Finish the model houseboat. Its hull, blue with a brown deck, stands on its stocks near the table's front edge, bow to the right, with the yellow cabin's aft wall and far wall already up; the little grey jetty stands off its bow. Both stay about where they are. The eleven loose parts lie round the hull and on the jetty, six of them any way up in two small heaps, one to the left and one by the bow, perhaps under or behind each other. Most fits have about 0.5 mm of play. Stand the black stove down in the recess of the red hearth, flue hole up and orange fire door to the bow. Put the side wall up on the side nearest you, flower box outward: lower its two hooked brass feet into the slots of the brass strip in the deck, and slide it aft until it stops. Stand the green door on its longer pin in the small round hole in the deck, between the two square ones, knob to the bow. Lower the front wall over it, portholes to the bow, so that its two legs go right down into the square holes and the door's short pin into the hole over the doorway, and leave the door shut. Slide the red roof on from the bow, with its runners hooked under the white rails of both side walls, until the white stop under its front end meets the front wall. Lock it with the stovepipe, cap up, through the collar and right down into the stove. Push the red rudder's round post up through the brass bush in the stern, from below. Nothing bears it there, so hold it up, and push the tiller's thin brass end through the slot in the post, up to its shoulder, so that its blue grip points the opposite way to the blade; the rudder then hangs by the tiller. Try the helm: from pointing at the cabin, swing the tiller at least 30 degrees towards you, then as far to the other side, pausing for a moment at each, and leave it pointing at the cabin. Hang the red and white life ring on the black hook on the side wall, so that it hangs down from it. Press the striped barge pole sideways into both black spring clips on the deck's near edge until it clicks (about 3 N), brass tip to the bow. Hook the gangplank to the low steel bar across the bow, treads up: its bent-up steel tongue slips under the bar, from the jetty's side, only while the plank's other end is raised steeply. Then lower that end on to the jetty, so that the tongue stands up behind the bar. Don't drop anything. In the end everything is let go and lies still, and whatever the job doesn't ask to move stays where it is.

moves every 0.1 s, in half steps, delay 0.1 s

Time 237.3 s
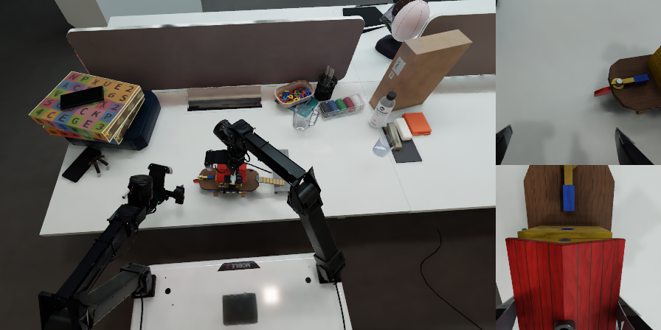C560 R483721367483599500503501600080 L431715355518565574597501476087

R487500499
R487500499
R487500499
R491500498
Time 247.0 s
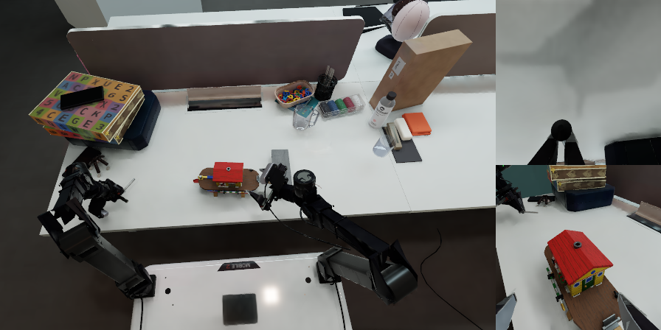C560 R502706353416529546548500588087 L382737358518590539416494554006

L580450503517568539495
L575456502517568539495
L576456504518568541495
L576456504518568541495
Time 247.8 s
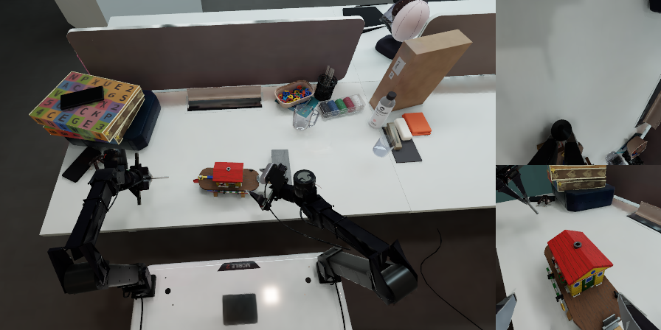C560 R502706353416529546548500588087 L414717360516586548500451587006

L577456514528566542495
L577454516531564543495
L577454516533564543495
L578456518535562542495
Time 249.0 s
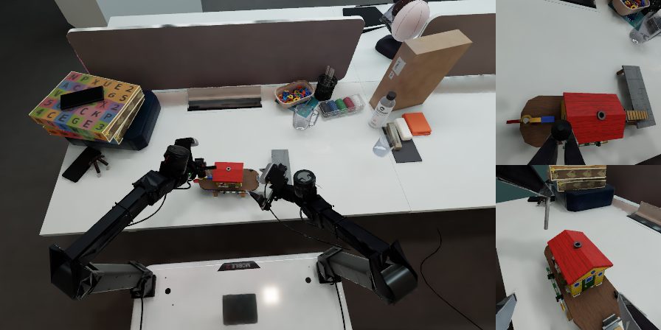C560 R502706353416529546548500588087 L464697365534565567594469482006

L597466521554554537495
L572490519543540527495
L546512516532526516495
L520516511517510508495
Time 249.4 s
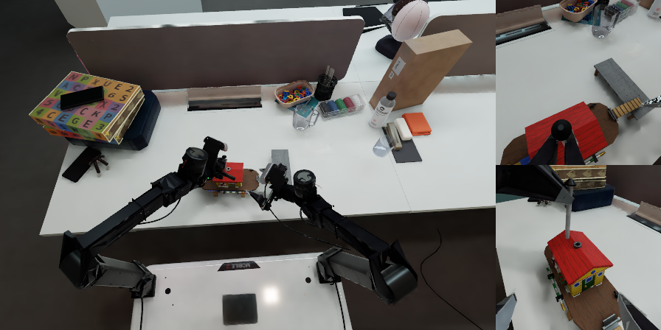C560 R502706353416529546548500588087 L480695366545555570585496448006

L509504510509502502495
L503490510506498498495
L501492510
L500494508
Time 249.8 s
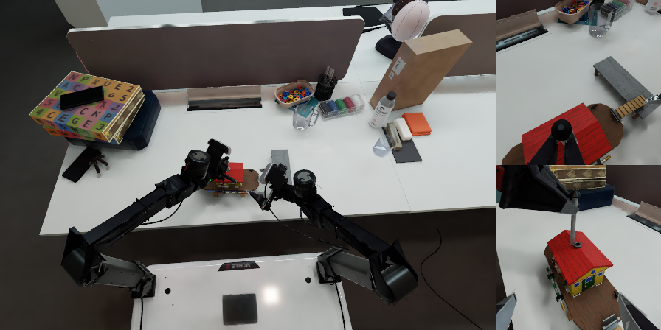C560 R502706353416529546548500588087 L481697367546554570584500445006

L500494508
L500494508
L500496506
hold
hold
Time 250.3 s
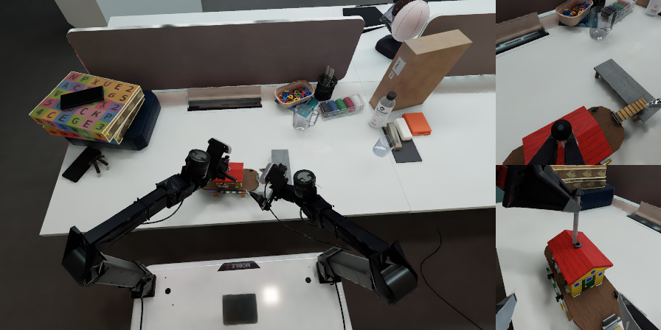C560 R502706353416529546548500588087 L482696368546553571584500446006

hold
hold
L499502502507500496495
L497502503512498492495
L496502501509498495495
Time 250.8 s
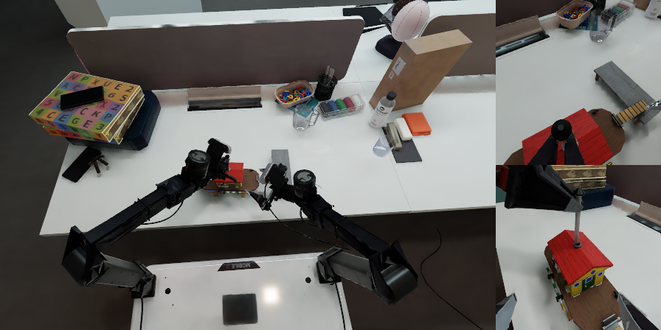C560 R502706353416529546548500588087 L482697368547551573584500446006

L498494501505500496495
L499496498
hold
hold
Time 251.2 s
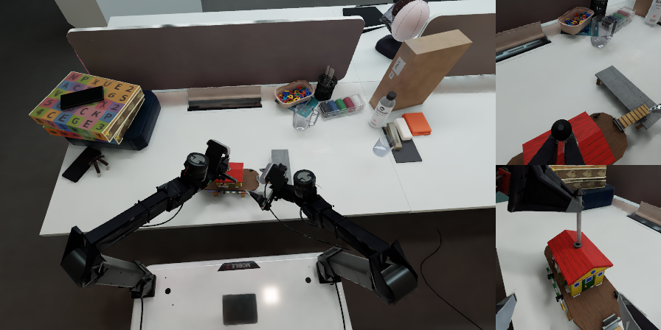C560 R502706353416529546548500588087 L482697369547547575584501446006

hold
hold
hold
hold
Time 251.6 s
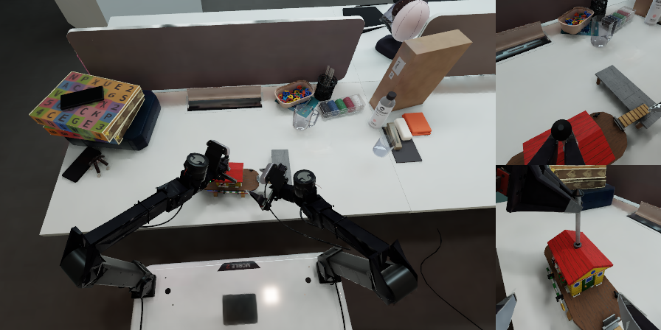C560 R502706353416529546548500588087 L481697368547547575584501446006

L500504500
L501508498
L502510499
L502512499
L500508500
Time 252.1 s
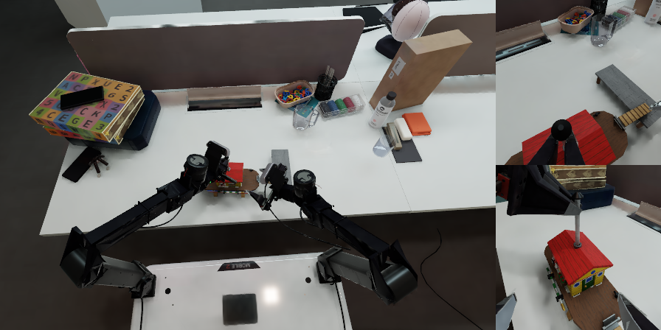C560 R502706353416529546548500588087 L481698368547547575584501446006

L500508500
L500508500
L500508500
L500508500
L500508500
L500506500
L498506501
L500506500
L500506500
L500506500
L502502499499500498495
L503498497499498498495
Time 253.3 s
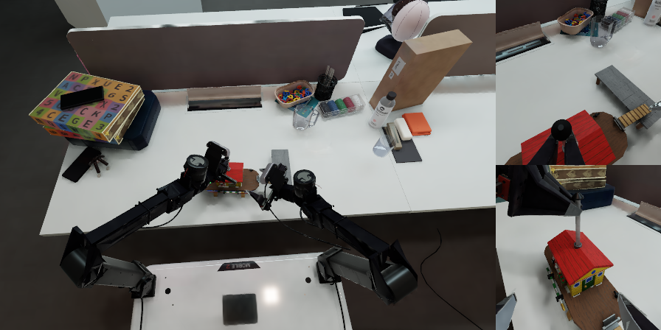C560 R502706353416529546548500588087 L482698368548546575584501446006

L501502498
L498504499
hold
L500494500
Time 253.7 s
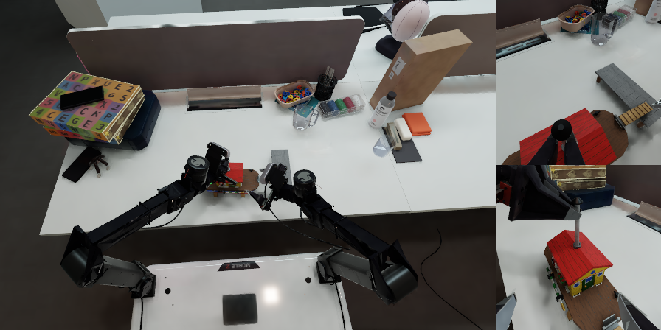C560 R502706353416529546548500588087 L481699368547547575585500447006

L500494500
L500494500
L500494500
L500494500
L500494500
L500496500
L500496500
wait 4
L501504502
L500512500501502502495
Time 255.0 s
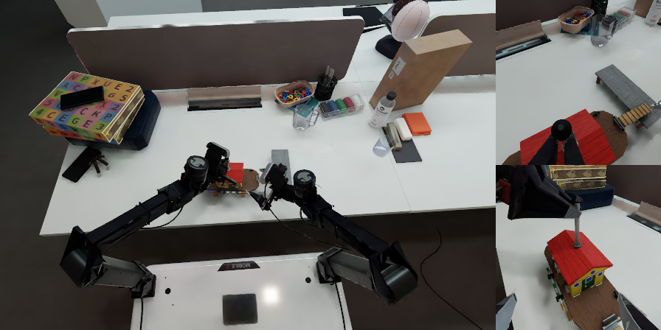C560 R502706353416529546548500588087 L481699368547546575585500447006

L500514500
L500518500
L502520501
L502518501
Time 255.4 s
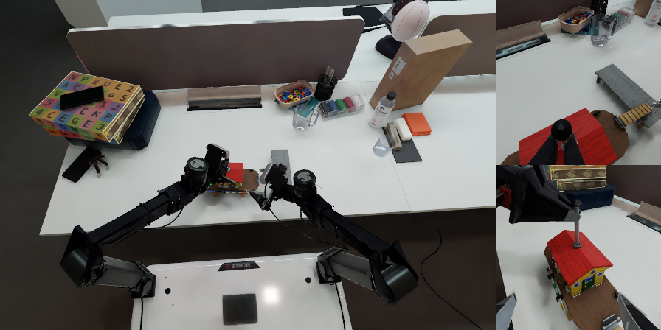C560 R502706353416529546548500588087 L481700368547546575585500447006

L502518499
L502518499
L501518502
L501518502
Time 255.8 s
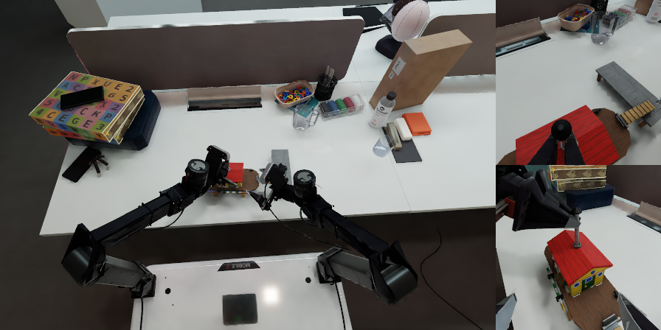C560 R502706353416529546548500588087 L481703368547546575585500447006

L502518499
L504516499
L502518499
L502520499
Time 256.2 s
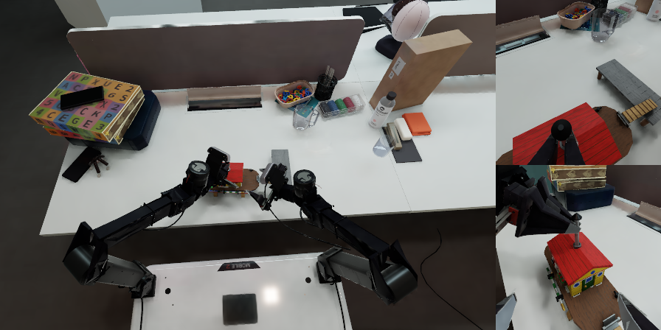C560 R502706353416529546548500588087 L481705368547546575585500447006

L502518499
L502518499
L502520499
L502520499
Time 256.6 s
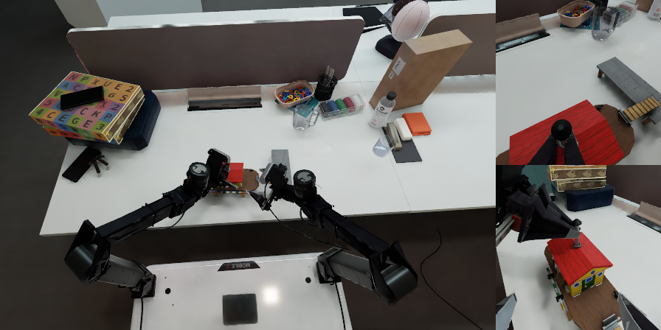C560 R502706353416529546548500588087 L481707368547546575585500447006

L502520499
L502520499
L502518499
L502512499
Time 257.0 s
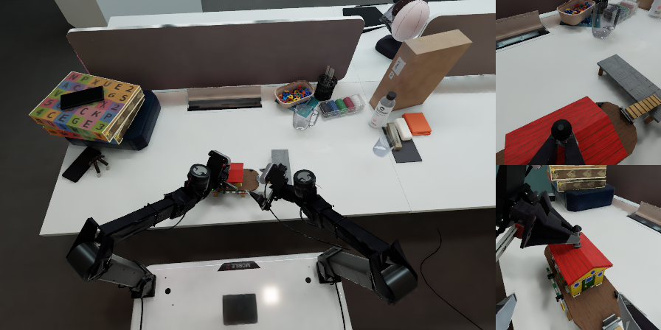C560 R502706353416529546548500588087 L481710368547546575585500447006

L502508499
L502508499
L502508499
L502506499
L501504498
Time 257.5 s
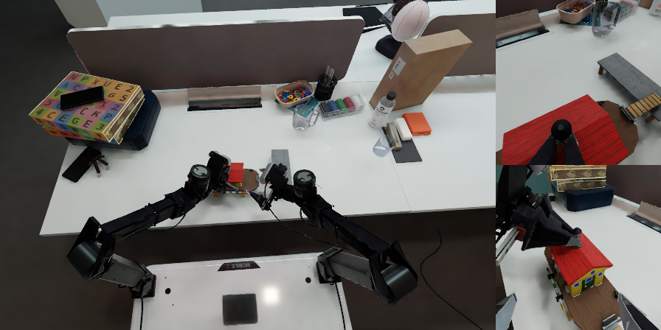C560 R502706353416529546548500588087 L482710368547546575585500447006

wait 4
L500502500498500501514
L500502500498500501513
L500502500498500501510
hold
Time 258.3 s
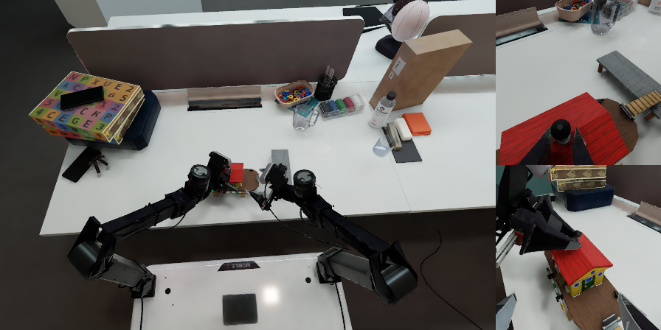C560 R502706353416529546548500588087 L482711368547547574584500446017

hold
hold
hold
hold
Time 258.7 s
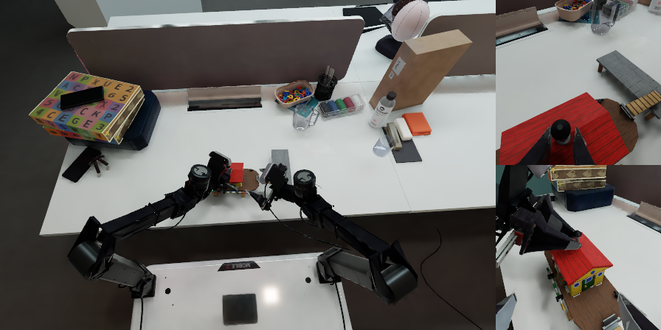C560 R502706353416529546548500588087 L482711368547547574584500446017

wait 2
L484484480
L470468459
L446476461496492501522
L431502476493486504522
L422522480488484510514
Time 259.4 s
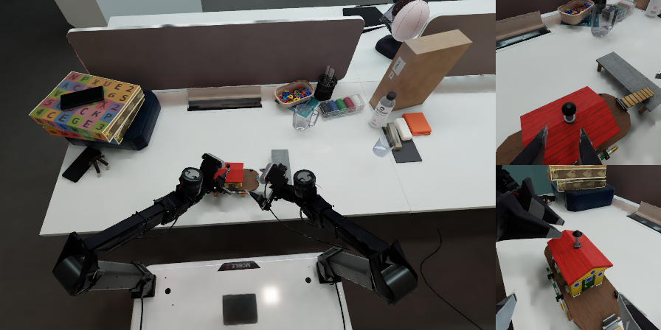C560 R502706353416529546548500588087 L476706362546547575585500447032

L445516488491488507500
L447512488493490504523
L434518487491488505522
L423520484490486507513
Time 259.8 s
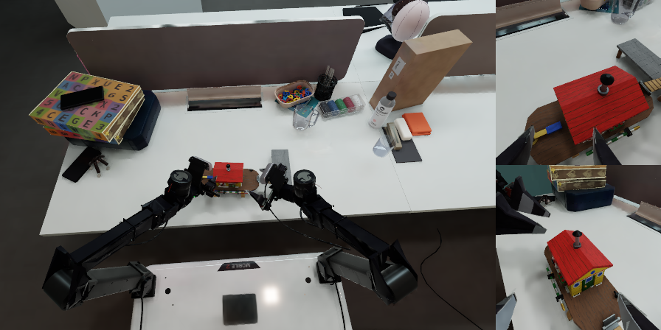C560 R502706353416529546548500588087 L464709360538553576589501455054

L447516488493490504500
L448516485491492505527
L437516484490490503527
L429520485489488505516
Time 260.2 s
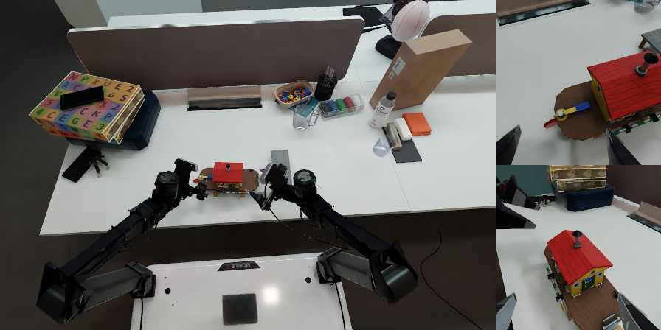C560 R502706353416529546548500588087 L451711358530557576593501463078

L448518485491492505500
L457516487492494502500
L461514488494494502500
L464512489494494502500
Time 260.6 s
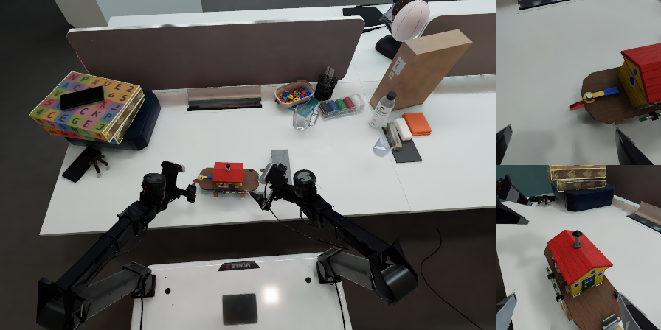C560 R502706353416529546548500588087 L441713357523561575595501470087

L473510491494496502500
L477510492494496502500
L481510493
L483508492496498499500
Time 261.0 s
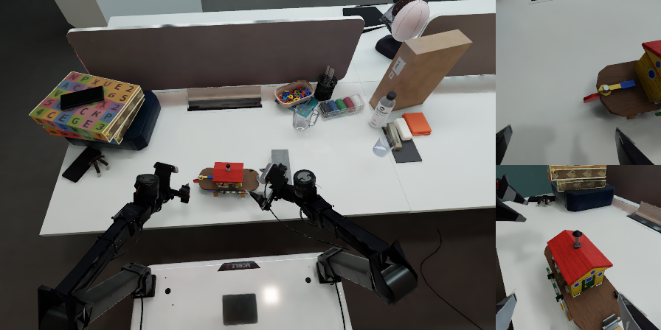C560 R502706353416529546548500588087 L435714356520564575596501474087

L486508494
L488508493496498501500
L488508493
L490506494
